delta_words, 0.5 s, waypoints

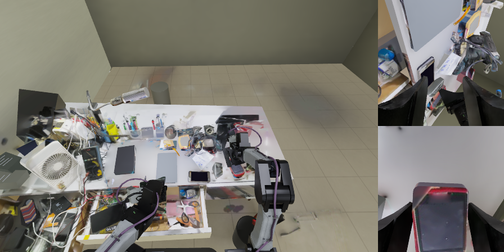R 239 866 537, -8 85 52, 97 -6 25, 65. L -129 766 365, -7 58 81, -5 -82 58, 44. Camera 886, -1 73 69, 100 1 0

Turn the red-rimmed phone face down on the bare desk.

R left 5 up 13 near 3 tipleft 3 close 41 L tipaway 0 close 1
